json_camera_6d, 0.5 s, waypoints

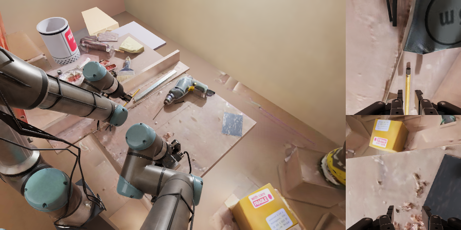R -9 177 856, 26 39 88, -73 68 -9, 48. L -234 -78 1077, 18 26 95, -87 -42 28, 22. Camera 852, 0 -61 -79
{"right": {"position": [-0.009, 0.177, 0.856], "rotation": [0.637, 0.616, -0.464, -0.725, 0.683, -0.089], "gripper": 0.048}, "left": {"position": [-0.234, -0.078, 1.077], "rotation": [-0.469, 0.870, -0.155, -0.866, -0.418, 0.276], "gripper": 0.022}}

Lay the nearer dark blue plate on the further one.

{"right": {"position": [0.031, 0.243, 0.843], "rotation": [0.323, 0.753, -0.573, -0.890, 0.447, 0.085], "gripper": 0.048}, "left": {"position": [-0.220, -0.162, 0.989], "rotation": [-0.469, 0.869, -0.155, -0.866, -0.418, 0.276], "gripper": 0.076}}
